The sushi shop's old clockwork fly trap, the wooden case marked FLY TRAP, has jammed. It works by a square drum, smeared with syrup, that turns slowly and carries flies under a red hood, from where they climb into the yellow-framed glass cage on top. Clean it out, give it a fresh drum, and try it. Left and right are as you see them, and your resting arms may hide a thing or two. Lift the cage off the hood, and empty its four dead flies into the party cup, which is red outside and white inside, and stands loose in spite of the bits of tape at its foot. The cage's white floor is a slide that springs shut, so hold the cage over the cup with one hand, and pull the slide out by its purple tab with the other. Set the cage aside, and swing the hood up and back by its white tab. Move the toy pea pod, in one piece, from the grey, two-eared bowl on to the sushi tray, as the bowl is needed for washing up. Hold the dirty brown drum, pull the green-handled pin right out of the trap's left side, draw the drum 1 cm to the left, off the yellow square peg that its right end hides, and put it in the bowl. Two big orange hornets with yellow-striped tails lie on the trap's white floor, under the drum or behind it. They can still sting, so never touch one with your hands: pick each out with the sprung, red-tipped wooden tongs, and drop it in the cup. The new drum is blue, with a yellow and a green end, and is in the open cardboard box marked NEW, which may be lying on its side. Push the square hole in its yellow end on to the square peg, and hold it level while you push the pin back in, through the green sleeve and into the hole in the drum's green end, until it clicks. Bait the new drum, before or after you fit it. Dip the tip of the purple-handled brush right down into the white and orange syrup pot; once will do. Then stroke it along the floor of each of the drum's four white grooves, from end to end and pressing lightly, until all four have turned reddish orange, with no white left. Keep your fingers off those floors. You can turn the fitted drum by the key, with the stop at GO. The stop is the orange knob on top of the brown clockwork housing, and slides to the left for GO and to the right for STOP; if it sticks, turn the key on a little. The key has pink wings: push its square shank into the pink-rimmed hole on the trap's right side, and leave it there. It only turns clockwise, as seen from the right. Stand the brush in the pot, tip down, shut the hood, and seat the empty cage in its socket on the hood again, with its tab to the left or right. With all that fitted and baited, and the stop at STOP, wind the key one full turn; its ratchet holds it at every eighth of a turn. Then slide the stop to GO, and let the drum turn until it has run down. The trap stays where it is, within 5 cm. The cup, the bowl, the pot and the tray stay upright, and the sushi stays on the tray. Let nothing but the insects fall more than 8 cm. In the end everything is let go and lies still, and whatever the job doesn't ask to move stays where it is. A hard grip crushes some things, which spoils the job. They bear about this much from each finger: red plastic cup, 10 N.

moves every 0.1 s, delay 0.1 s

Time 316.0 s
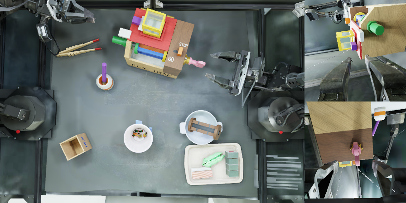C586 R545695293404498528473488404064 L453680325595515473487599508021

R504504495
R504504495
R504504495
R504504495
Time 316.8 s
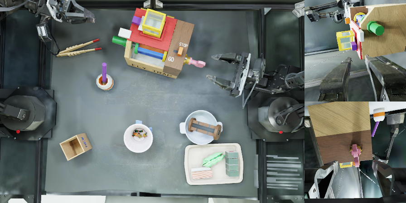C586 R546696292404499528472486405064 L453680325595515473487599508021

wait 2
R492500502502500500500
R486500504503500500500
R481500503504499499500
R485499503503499500500
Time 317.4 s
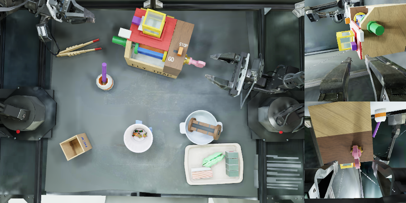C586 R545697292404499529471487405064 L453680325595515473487599508021

R487498503503499500500
R488498504503499500500
R487498503503499500500
R487497503503499500500
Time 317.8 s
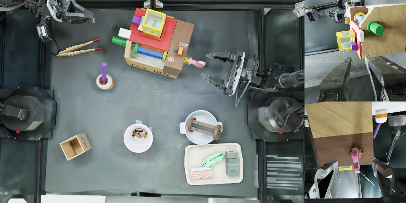C586 R541697293404500529471489405064 L453680325595515473487599508021

R487498502503499500500
R488497503503499500500
R489496502503499500500
R492497502
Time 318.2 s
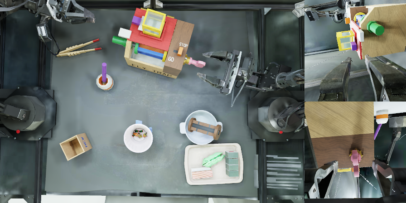C586 R538697294404501529471491405064 L453680325595515473487599508021

R494496501
R494494501502499502500
R495495501
R495495501
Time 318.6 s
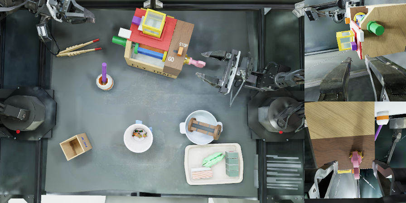C586 R538697294404501529471492405064 L453680325595515473487599508021

R496496500
R496497501
R497498500
R499498500
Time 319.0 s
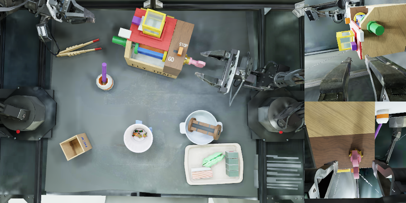C586 R537696295404499528472493404064 L453680325595515473487599508021

hold
hold
hold
R500499500500500500460
R500500500500500500460
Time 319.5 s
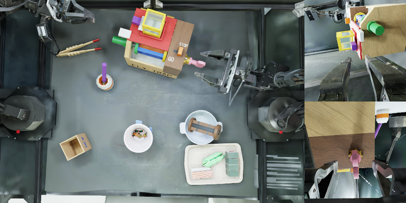C586 R537696294404499528472493404057 L453680325595515473487599508021

R500500500500500500460
R500500500500500500475
R500500500500500500487
R500500500500500500494
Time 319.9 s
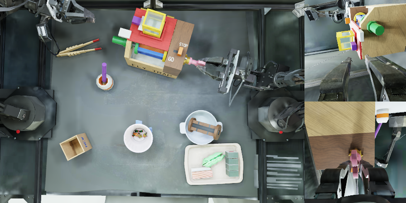C586 R537696294404499528472493404014 L453680325595515473487599508021

R500500500500500500494
R500500500500500500494
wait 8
R500500500479500506490
R500500500457500513490
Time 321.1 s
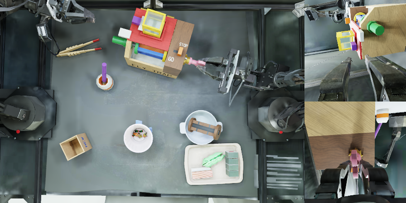C586 R537696294404499528472489405013 L453680325595515473487599508021

R500501500444500516490
R500500500442500517490
R500500501442500517490
R500500501442500517490
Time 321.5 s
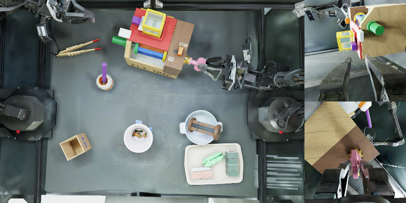C586 R537696295404499529481427434013 L453680325595515473487599508021

R500500501443500517490
R500500501443500517490
R500500501443500517490
R500500501443500517490
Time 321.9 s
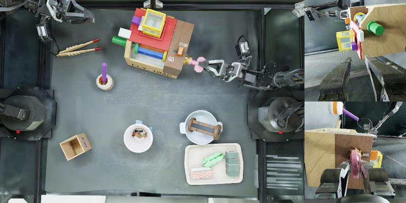C586 R537697295404499529505401512013 L453680325595515473487599508021

R500501502442501517490
R500501502443501517490
R500501501443500517490
R500500501442500517490
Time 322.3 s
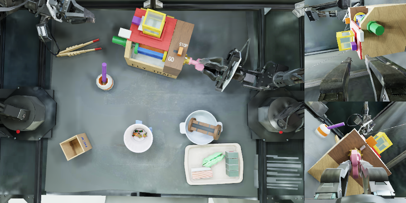C586 R537697294404499529524439575013 L453680325595515473487599508021

R500500501442501517490
R500501501442501517490
R501501501443501517490
R501501501442500517490
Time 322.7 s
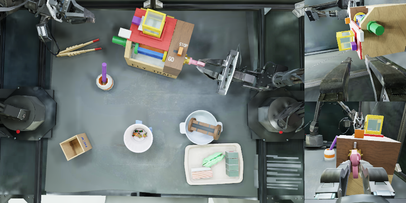C586 R536697294404500529529502596013 L453680325595515473487599508021

R501501501442500517490
R501501501441501516490
R501501501441501516490
R501501500441501516490
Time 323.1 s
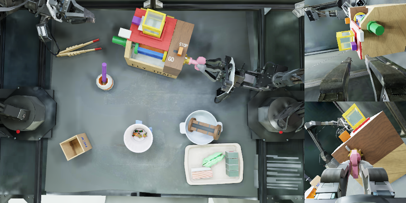C586 R536697294404500529520572566013 L453680325595515473487599508021

R501501500441500517490
R501501500441500517490
R501501501441500517490
R501501501441500517490
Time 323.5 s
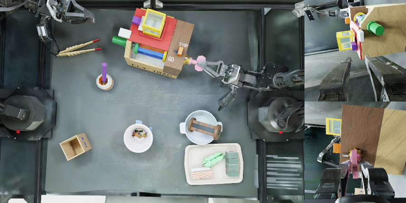C586 R536696294404500528500600499013 L453680325595515473487599508021

R500501500462500511490
R501501500484500504490
R501501501496500501490
hold
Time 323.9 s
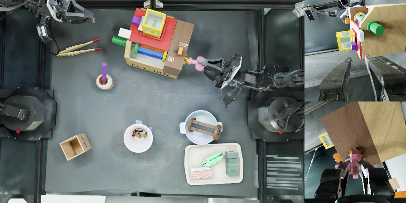C586 R536696294404500528488591460013 L453680325595515473487599508021

hold
hold
hold
hold
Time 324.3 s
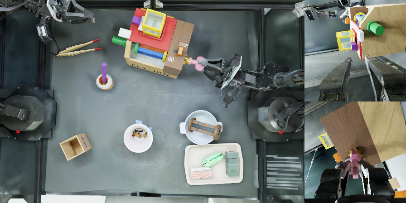C586 R536696294404500528488590459013 L453680325595515473487599508021

hold
hold
hold
hold
R500500500500501499540
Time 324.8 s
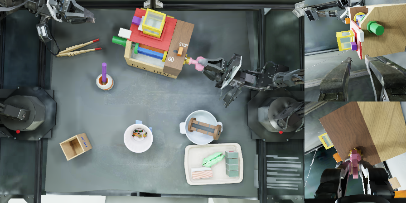C586 R536696294404499528487590458013 L453680325595515473487599508021

R500500500500501499540
R500500500500500500540
R500499499500500500523
R500499498500500500510
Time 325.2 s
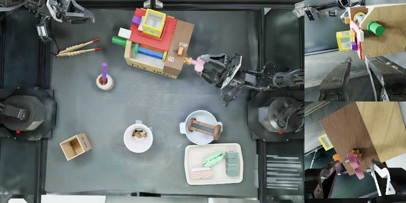C586 R536696294404500528488590458062 L453680325595515473487599508021

hold
hold
hold
hold
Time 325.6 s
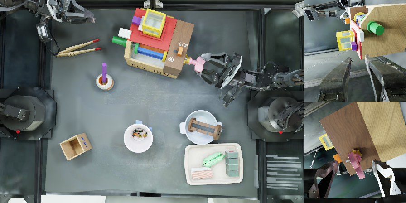C586 R536696294404500529488590458064 L453680325595515473487599508021

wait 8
R500500501522500494500
R500500501543500488500
R500501500555500484500
R500502500557500483500
R500502500557500483500
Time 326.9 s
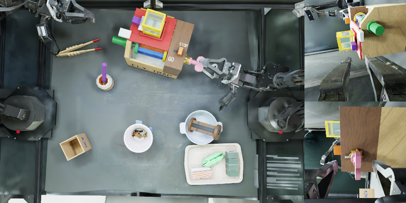C586 R536696294404500529506598520064 L453680325595515473487599508021

R500502500557500483500
R500502500557500483500
R500502500557500483500
R500502501558500483500
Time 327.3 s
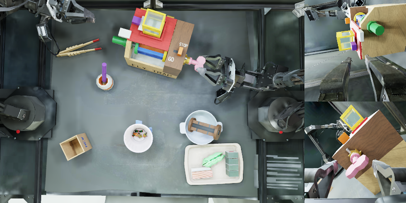C586 R536696294404500530524556579064 L453680325595515473487599508021

R500502501558500483500
R501502501536500489500
R501502502515501495500
R501502503504501499500
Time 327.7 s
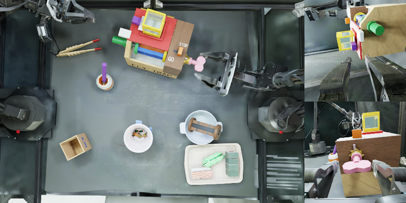C586 R536697293404500529529509595064 L453680325595515473487599508021

R501502503
R501501503
R501501502
R501501502
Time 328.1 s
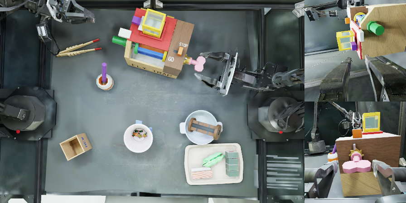C586 R536697293404499529529508595064 L453680325595515473487599508021

R501501502
R500500502
hold
hold
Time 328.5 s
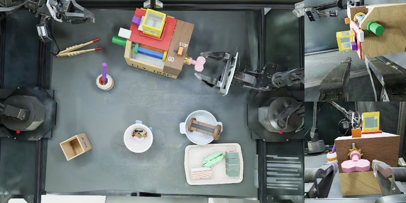C586 R537697294405500530530507595064 L453680325595515473487599508021

hold
R499500501500500500476
R500500501500500500476
R500500500500500500486
R500500500500500500488
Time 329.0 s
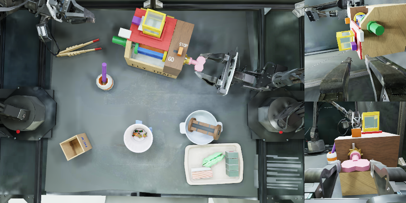C586 R537697294405500530530507595053 L453680325595515473487599508021

R500499501500500500488
R500499501500500500488
hold
hold
R499499500478500507490
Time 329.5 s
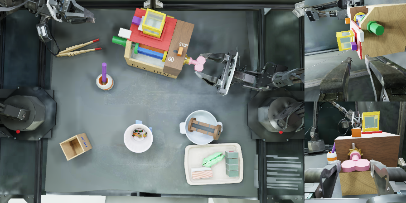C586 R537697294404500529529507595053 L453680325595515473487599508021

R500499500456500513490
R500499500443500517490
R500500500441500517490
R500500500440500517490
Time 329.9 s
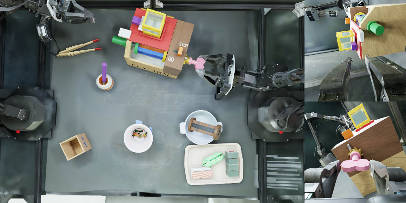C586 R536697294404500528521567572053 L453680325595515473487599508021

R500500500440501517490
R500500500440501517490
R500500500440501517490
R500500501439501517490
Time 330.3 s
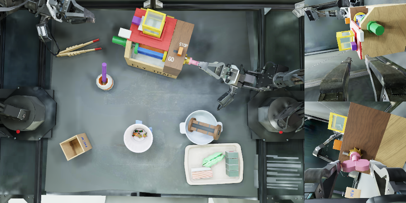C586 R536696294404500528504599514053 L453680325595515473487599508021

R500501500439501517490
R500501500461501511490
R500501500484500505490
R500501500496500501490
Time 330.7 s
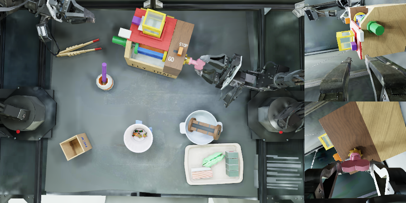C586 R536696294404500528487589456053 L453680325595515473487599508021

hold
hold
R500501500497500501514
R500501499498500500513
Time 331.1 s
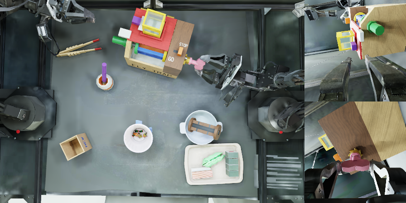C586 R536696294404500528486588454054 L453680325595515473487599508021

R500500499499500500510
hold
hold
hold
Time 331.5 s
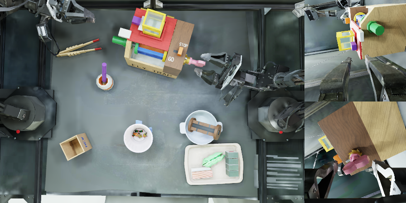C586 R537696294404500529486588454064 L453680325595515473487599508021

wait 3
R511500496
R522500493
R531500492
R534500492
R523500493521500494500
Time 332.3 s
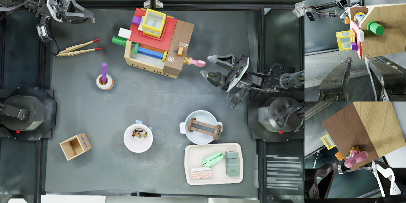C586 R545696292404500528486588454064 L453680325595515473487599508021

R511501495541500488500
R502502495552499484500
R501503496554499483500
R501503496554500483500
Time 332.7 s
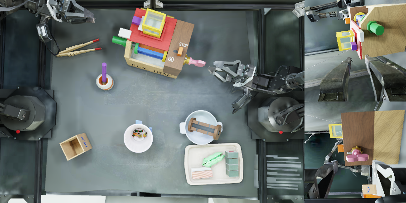C586 R547696292404499529501600505064 L453680325595515473487599508021

R501503496554500483500
R501503497554500483500
R500504497554499483500
R500503497554499483500
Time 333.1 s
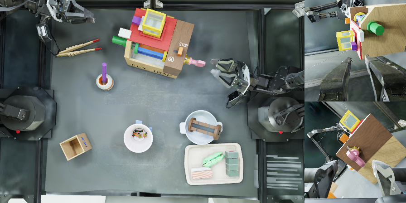C586 R548696291405500530523563574064 L453680325595515473487599508021

R501503498555500483500
R501503498555500483500
R501503499555500483500
R501502499556500483500
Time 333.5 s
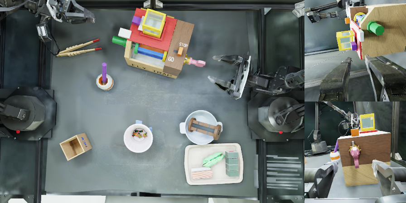C586 R547697291404499530530494595064 L453680325595515473487599508021

R502502500556501483500
R501503500556500483500
R501502500557500483500
R502503501557501483500
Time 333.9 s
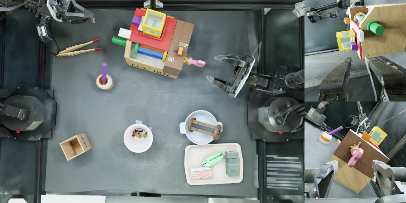C586 R548697291404499529523434572064 L453680325595515473487599508021

R501501501557501483500
R501501501557500483500
R501501501557500483500
R501501501558500483500
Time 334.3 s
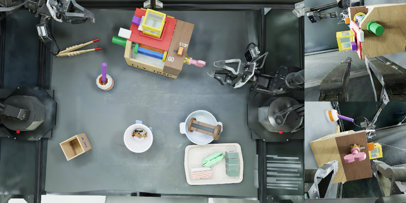C586 R548697291404499529504401510064 L453680325595515473487599508021

R501500501558500483500
R501500501558500484500
R501500501558500484500
R501500501558500484500
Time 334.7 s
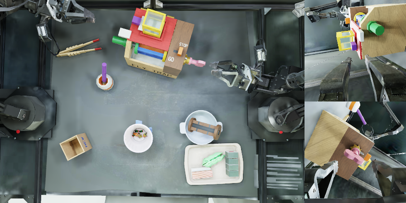C586 R548696291404499528482427434064 L453680325595515473487599508021

R500500502558501483500
R498489501537498493500
R496477500516494502500
R492466499505487507500
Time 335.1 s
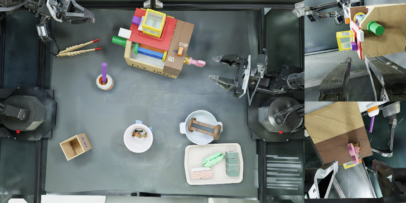C586 R547693290403496525478468408064 L453680325595515473487599508021

R491458501504483507500
R489458501505480503500
R488460500507479499500
R489465500508480494500
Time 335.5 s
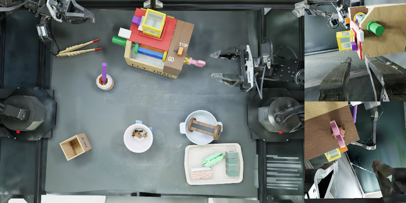C586 R543679289401490502502468405064 L453680325595515473487599508021

R489469501509481491500
R490473503510483487500
R490475504511485485500
R490477504511487483500
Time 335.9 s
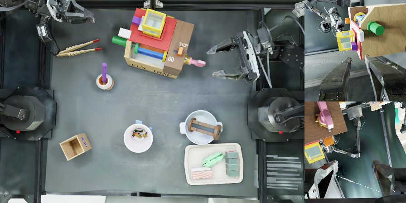C586 R540670289402505480518473406064 L453680325595515473487599508021

R489479502510488482500
R488481502510491481500
R488483502510493481500
R487485502510495480500
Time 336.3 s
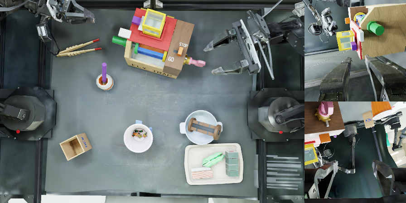C586 R537664288410531469523474406064 L453680325595515473487599508021

R487487503509497480500
R487489504509500480500
R487491504509502480500
R486494504510504481500
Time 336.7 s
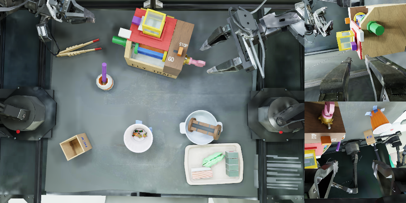C586 R534663288420553470517473405064 L453680325595515473487599508021

R485496504510505482500
R484500504510508483500
R484503505510509483500
R483508506510511484500
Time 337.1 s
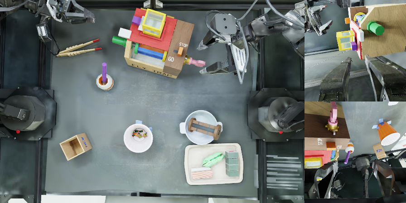C586 R531664288434573481502477403064 L453680325595515473487599508021

R483511505510511485500
R483513505511511488500
R484513505510509491500
R486510505509507493500
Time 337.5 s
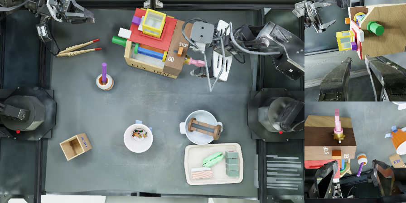C586 R527670289449586497482486403064 L453680325595515473487599508021

R488504505507504497500
R490502504506502498500
R490502504505502499500
R490503504504502499500
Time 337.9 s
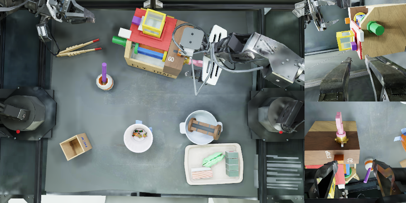C586 R525674289456590505474493404064 L453680325595515473487599508021

R490503503504502500500
R491503502504501500500
R490503502504501499500
R492503501
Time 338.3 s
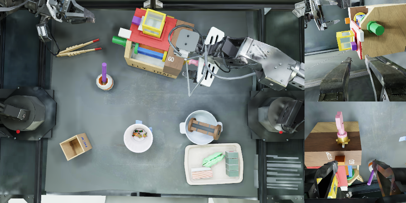C586 R524677290459591510470497405064 L453680325595515473487599508021

R493500501
R493498502
R494497502
R494496502
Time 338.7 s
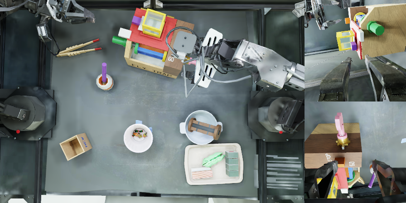C586 R524678290460591511470498405064 L453680325595515473487599508021

R494496502
R495496501
R496496501
R497497500
R498499500
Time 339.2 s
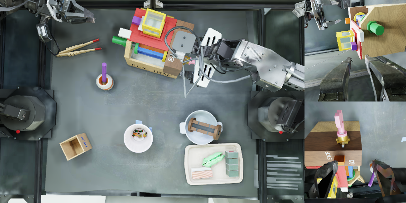C586 R523677290459591511470498405064 L453680325595515473487599508021

hold
hold
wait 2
R501506500
R502512500
